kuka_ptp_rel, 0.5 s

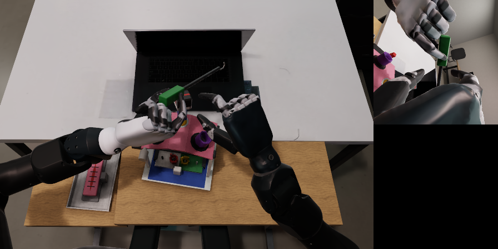R joints -42 -26 29 -27 -41 18 0, 439 -20 371, 48 85 -21, 40 0 92, 40, tips 10 89 164, 11 149 178, -5 101 117, -19 108 113, -38 117 110. L joints -63 46 -63 -10 106 23 19, 463 36 376, 89 -38 26, -43 -88 20, 19, tips 11 105 158, 11 151 161, 26 112 111, 34 109 111, 57 108 108. Camera 133 -19 880, 47 4 -88, 9 -100 0

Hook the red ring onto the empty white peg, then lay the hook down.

R: PTP_REL {A1 0.93, A2 1.91, A3 -2.80, A4 0.17, A5 -1.43, A6 -2.24, A7 2.55}
R: GRIP(39.2)
L: PTP_REL {A1 5.15, A2 -4.65, A3 6.95, A4 0.09, A5 7.53, A6 -3.05, A7 1.29}
L: GRIP(0.0)
